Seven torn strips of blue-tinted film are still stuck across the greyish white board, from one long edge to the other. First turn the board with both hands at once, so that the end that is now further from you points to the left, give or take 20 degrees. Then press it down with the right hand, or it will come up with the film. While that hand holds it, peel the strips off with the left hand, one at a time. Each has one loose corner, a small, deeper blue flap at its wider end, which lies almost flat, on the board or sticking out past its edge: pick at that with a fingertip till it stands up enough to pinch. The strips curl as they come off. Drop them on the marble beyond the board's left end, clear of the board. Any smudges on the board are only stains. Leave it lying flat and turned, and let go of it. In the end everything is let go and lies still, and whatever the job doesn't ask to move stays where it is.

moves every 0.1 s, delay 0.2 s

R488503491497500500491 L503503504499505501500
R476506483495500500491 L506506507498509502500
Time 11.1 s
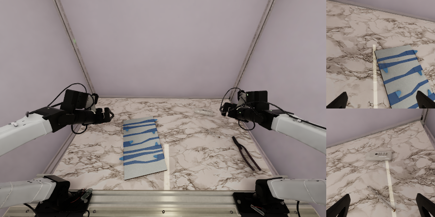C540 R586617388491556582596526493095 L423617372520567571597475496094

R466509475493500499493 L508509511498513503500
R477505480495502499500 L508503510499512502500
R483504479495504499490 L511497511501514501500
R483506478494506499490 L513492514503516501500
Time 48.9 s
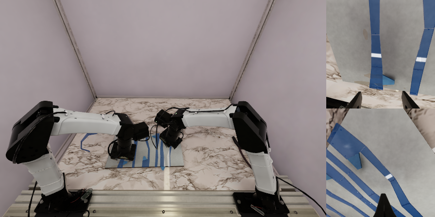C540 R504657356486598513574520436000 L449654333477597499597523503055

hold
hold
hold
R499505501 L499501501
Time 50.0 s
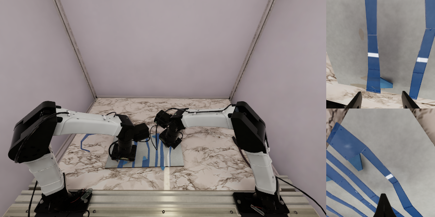C540 R503658356485598514574520436000 L449656333478598498598522504055

R513533491495500493500 L499505503
R513531491495499494500 L498504503
R515534490495499493500 L498503503
R516537490494499492500 L498502503
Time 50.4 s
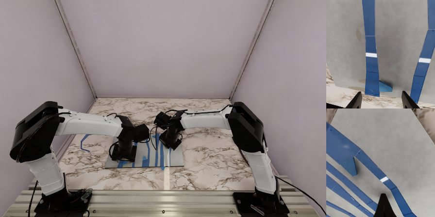C540 R503660356486598513575519436000 L449657333478598499598522504055

R517540488494499491500 L498502503
R518542487493499491500 L498503502
R519545486493499490500 L498503502
R521547486492500489500 L498503501
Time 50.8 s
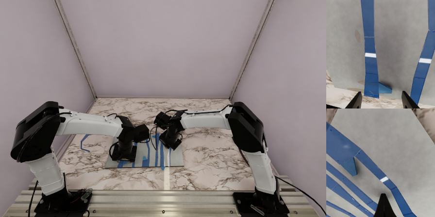C540 R503660356486598513575519436000 L449658334478598499598522504055

R521548486492500489500 L499501501
R521548486492500489500
R521547486492499489500
R521548486492499489500
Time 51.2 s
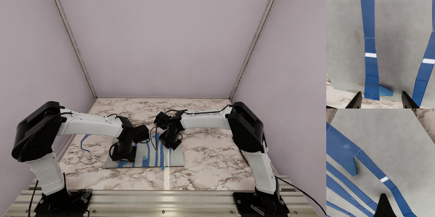C540 R503660356486598513575519436000 L449658334478598498598522504055

R521547486492499489500
R521547486492499489500
R521548485492499489500
R521547485492499489500
R521548485492499489500
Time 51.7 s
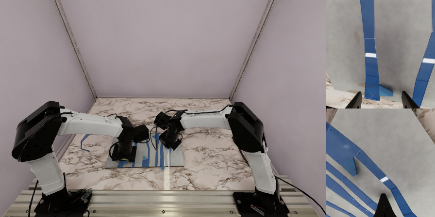C540 R503660356486598513575519436000 L449658334478598498598522503055

R521548486492500489500 L500502501500500500486
R521548486492500489500 L500503501500500500486
R521547486492499489500 L500504500500500500473
R521547486492499489500 L500505499500500501481
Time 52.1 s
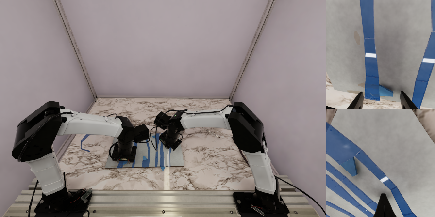C540 R503660356486598513575519436000 L449659334478598498598522503046

R521547486492499489500 L500504499500500501488
R521547485492499489500 L497503499
R521548485492499489500 L497494498
R521547485492499489500 L497486498
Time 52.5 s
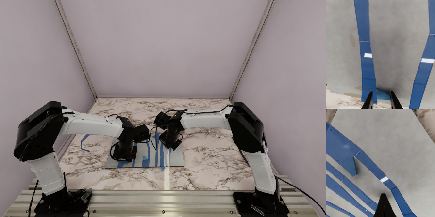C540 R503660356486598513575519436000 L450660334479598498598521503024

R521548486492500489500 L497487499500500502493
R521548485492500489500 L497487499500500502493
R521548486492499489500 L497488498
R521548486492499489500 L495488498
R521548486492499489500 L495488498
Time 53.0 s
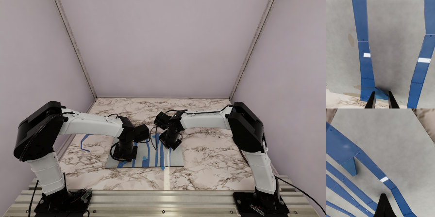C540 R503660356486598513575519436000 L450659334480598498598520503018

R521547485492499489500 L495488498
R521547485492499489500 L494491498
R521548486492500489500 L493495498
R521548486492500489500 L495497499
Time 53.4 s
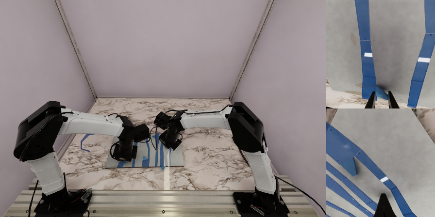C540 R503660356486598513575519436000 L450658334479598498598521503018

R521547486492499489500
R521548486492499489500
R521548486492499489500 L502501501
R521547485492499489500 L502501501
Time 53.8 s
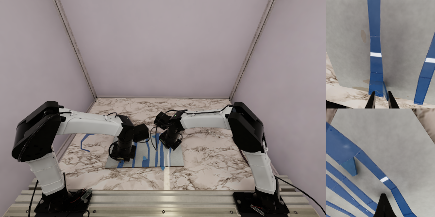C540 R503660356486598513575519436000 L448657334476597497597524502018

R521548485492499489500 L502501501
R521548485492499489500 L502502501
R521548486492500489500 L502503501
R521548486492500489500 L502503501
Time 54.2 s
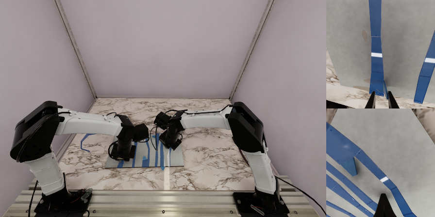C540 R503660356486598513575519436000 L448656334476597498597524503018

R521547486492499489500 L502502501
R521547485492499489500 L502501501
R521548485492499489500
R521547485492499489500
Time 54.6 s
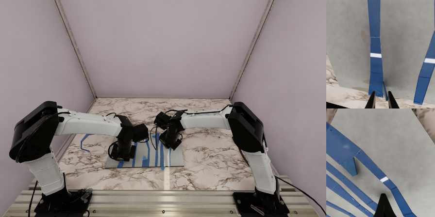C540 R503660356486598513575519436000 L448657334477597498597523503018

R521547486492499489500
R521548486492499489500
R521548486492499489500 L500501499499500500483
R521548485492499489500 L500500499499500500483
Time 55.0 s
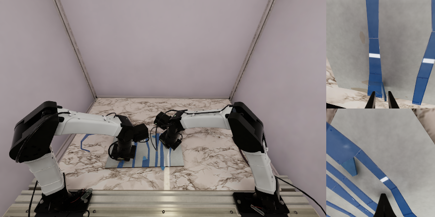C540 R503660356486598513575519436000 L448657334478597499597522503018

R521548485492500489500 L500500499499500500493
R521547486492500489500
R521548486492499489500
R521548486492499489500
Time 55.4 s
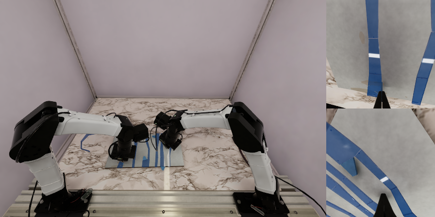C540 R503660356486598513575519436000 L448657334478598499597522503001

R521548485492499489500 L500493500501500498500
R521547485492499489500 L500485501502500496500
R521548485492499489500 L500477502504500494500
R521548486492499489500 L500470503505500493500
R521548486492500489500 L500466503506500492500
R521548486492500489500 L500470502504501493500
R521547486492499489500 L498471503505501492500
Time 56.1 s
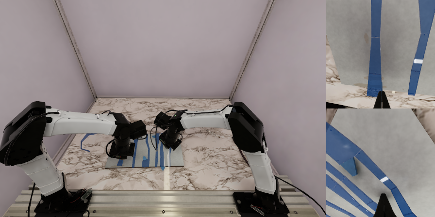C540 R503660356486598513575519436000 L448652335484599503599516504001

R521547486492499489500 L497468503507501490500
R521547485492499489500 L492464504510502488500
R521548485492499489500 L485464502511503488500
R521548485492499489500 L474474500508506498500
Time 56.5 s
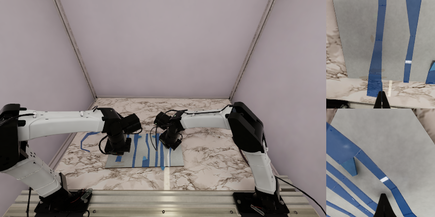C540 R503660356486598513575519436000 L447643336493599509600507505001

R521548486492499489500 L467482499505508508500
R521547486492499489500 L462490499503511519500
R521548486492500489500 L457494499502513525500
R521547485492500489500 L455492500502513527500
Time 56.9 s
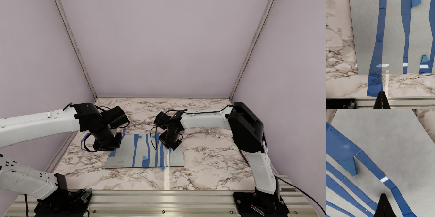C540 R503660356486598513575519436000 L441634335499599517600501502001

R521548485492499489500 L453491501503514528500
R521548485492499489500 L452492502503514528500
R521548486492499489500 L451493502504514528500
R521548486492499489500 L450496501503514529500
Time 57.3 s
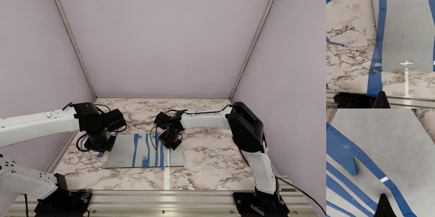C540 R503660356486598513575519436000 L431633334481597517598520492001

R521548486492499489500 L450496501503514530500
R521547486492499489500 L451495503503514530500
R521547486492499489500 L451494503504514530500
R521548485492500489500 L452494504504513529500
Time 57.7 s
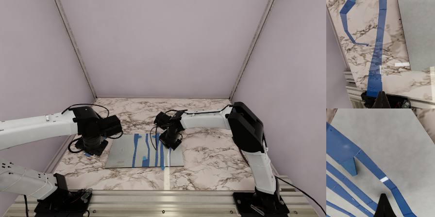C540 R503660356486598513575519436000 L417633333459588522586546479001

R521548485492500489500 L453494504504513528500
R521547485492499489500 L461499505503506524500
R521547486492499489500 L467504505503499520500
R521548486492499489500 L477511506502490514500
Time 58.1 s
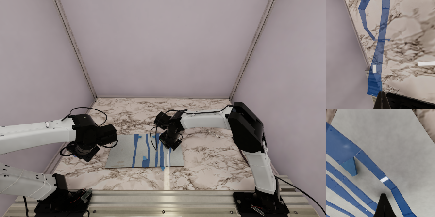C540 R503660356486598513575519436000 L404634331442577527571564471001

R521548486492499489500 L482518505502483510500
R521548485492499489500 L491514507504486506500
R521548485492500489500 L494515506506485503500
R521548485492500489500 L495515505506485502500
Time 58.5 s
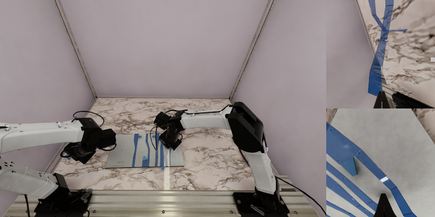C540 R503660356486598513575519436000 L396638331430569518564572475001

R521547486492499489500 L494517503505484502500
R521548486492499489500 L496514502504488502500
R521548486492499489500 L498512501504489501500
R521547486492499489500 L498510501503490501500
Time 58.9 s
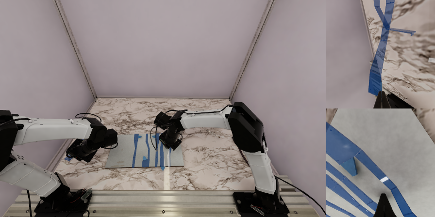C540 R503660356486598513575519436000 L394643332426567510565574485001

R521548486492500489500 L497511500502489501500
R521548486492500489500 L497511500502490501500
R521547485492499489500 L498511501502490501500
R521547485492499489500 L498510501502490501500
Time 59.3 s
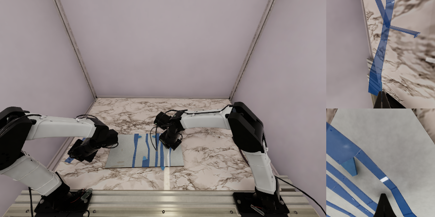C540 R503660356486598513575519436000 L393646332425567503566575492001

R521547486492499489500 L499508501502493501500
R521548486492499489500 L500505502503495501500
R521548486492499489500 L501502502503497500500
R521547485492499489500
